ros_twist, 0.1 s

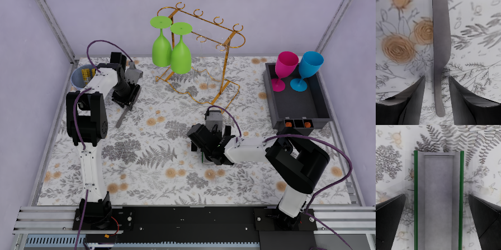R 291 -62 23, 75 -1 -66, -1 -100 0, 90. L 462 281 16, 24 -10 -97, -39 -92 0, 33. Camera -173 11 945, 50 1 -86, 1 -100 -1

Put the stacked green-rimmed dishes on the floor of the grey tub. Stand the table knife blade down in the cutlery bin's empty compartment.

right_twist: {linear: {x: -0.004, y: 0.002, z: -0.002}, angular: {x: 0.00, y: 0.00, z: 0.00}}
right_gripper: {position: 0.091}
left_twist: {linear: {x: 0.000, y: 0.000, z: 0.000}, angular: {x: 0.00, y: 0.00, z: 0.00}}
left_gripper: {position: 0.032}
